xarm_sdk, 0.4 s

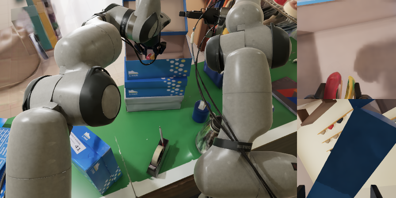R 774 -462 420, 61 79 -6, -68 57 46, 83. L 657 -260 313, 21 -13 -97, -47 -88 2, 39. Camera -97 58 1003, 58 -24 -78, -38 -93 0
right.set_servo_cartesian([773.8, -462.2, 420.0, 97.3, 62.5, 148.5])
right.set_gripper_position(791)
left.set_servo_cartesian([657.1, -259.7, 312.9, 179.0, -14.4, -28.1])
left.set_gripper_position(374)

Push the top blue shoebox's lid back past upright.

right.set_servo_cartesian([778.7, -464.2, 419.3, 96.1, 59.7, 146.8])
right.set_gripper_position(786)
left.set_servo_cartesian([675.9, -269.3, 280.6, 180.3, -15.8, -28.9])
left.set_gripper_position(1)
